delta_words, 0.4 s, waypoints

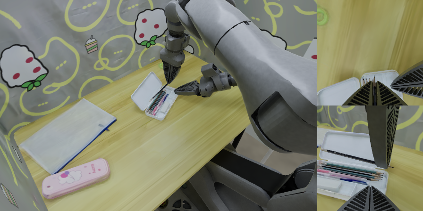R 92 694 743, -87 46 19, 22 0 98, 0. L 57 652 774, -5 100 5, 82 7 -57, 4. Camera 722, 1 73 68, 100 -1 0

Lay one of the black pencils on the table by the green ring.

R right 1 down 3 tipaway 0 L right 60 up 32 away 67 tipaway 8 cw 24 tipleft 8 close 4
